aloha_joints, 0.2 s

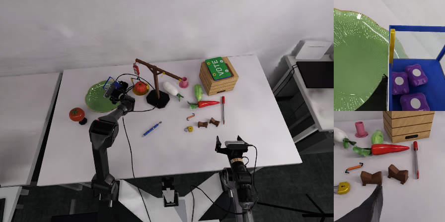R joints -6 0 0 4 25 -2, 171 -308 132, 93 -5 -36, -7 -100 -3, 99. L joints -16 121 -78 -85 -43 25, 548 278 113, 79 45 -42, 62 -62 49, 82. Camera -148 1 1034, 49 -1 -87, -7 -100 -3
[-0.276, 2.105, -1.363, -1.475, -0.742, 0.440, 0.82, -0.097, 0.000, 0.008, 0.073, 0.434, -0.041, 1.00]

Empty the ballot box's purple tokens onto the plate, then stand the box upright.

[-0.234, 2.181, -1.505, -1.514, -0.782, 0.432, 0.72, -0.097, 0.000, 0.008, 0.073, 0.434, -0.041, 1.00]
